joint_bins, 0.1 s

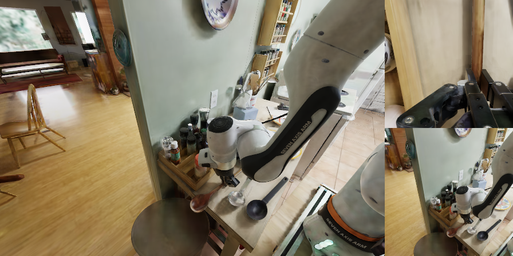R joints -1 3 27 -157 -29 151 -39, 332 139 20, 0 -24 -97, -100 -1 0, 12. Camera 108 482 568, 66 -49 -57, -59 -81 0

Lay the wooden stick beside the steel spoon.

128 128 128 128 128 128 128 11
